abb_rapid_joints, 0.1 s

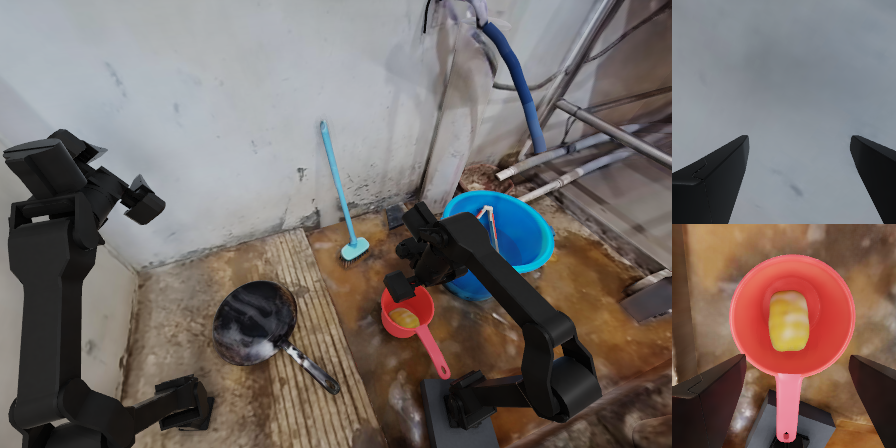R joints 23 82 80 -83 0 1, 228 -214 182, 9 3 -100, 38 -92 0, 64. L joints 15 70 93 -36 0 -119, 351 403 455, 94 25 -23, 6 52 85, 63. Camera -95 -11 796, 65 -1 -76, -1 -100 0
T_ROB_R: MoveAbsJ [22.7,81.5,80.0,-83.3,0.1,0.5], vmax, fine, tool0;
T_ROB_R: g_MoveTo 64.5;
T_ROB_L: MoveAbsJ [14.8,69.7,92.8,-36.3,-0.1,-119.2], vmax, fine, tool0;
T_ROB_L: g_MoveTo 63.4;

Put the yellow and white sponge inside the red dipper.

Stop;
